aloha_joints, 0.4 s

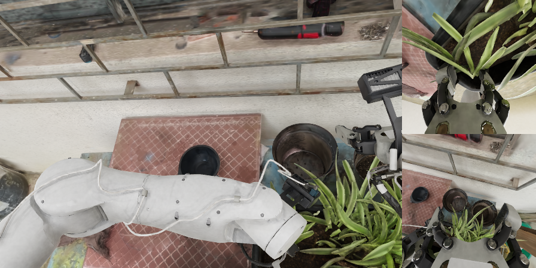R joints -85 -36 110 -126 -29 4 68, 457 -340 355, 79 22 -57, 28 -96 2, 120. L joints 9 -107 8 -73 4 52 -71, 274 -175 142, 6 -5 -100, -62 -79 0, 51. Camera 151 -202 872, 45 29 -85, 14 -96 -25
[0.160, -1.874, 0.137, -1.267, 0.063, 0.907, -1.234, 0.42, -1.482, -0.633, 1.915, -2.203, -0.513, 0.067, 1.179, 1.00]

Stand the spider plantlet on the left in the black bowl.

[0.167, -1.877, 0.141, -1.259, 0.062, 0.902, -1.229, 0.41, -1.482, -0.633, 1.915, -2.203, -0.513, 0.067, 1.179, 1.00]
